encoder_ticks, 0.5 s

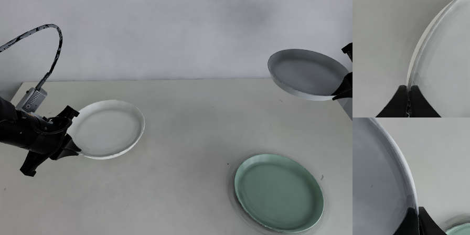R joints -12 101 -83 17 56 47, 418 -321 169, 43 21 -88, -80 -37 -48, 3. L joints -2 89 -50 -33 32 -29, 346 228 78, 38 -27 -89, 70 -54 46, 5. Camera 17 -1 509, 70 2 -71, 2 -100 -1
1912,3197,1099,2244,2689,2587,3,2029,3056,1475,1667,2416,1714,5

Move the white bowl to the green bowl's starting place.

1912,3197,1099,2244,2689,2587,0,2082,3098,1541,1506,2381,1937,0
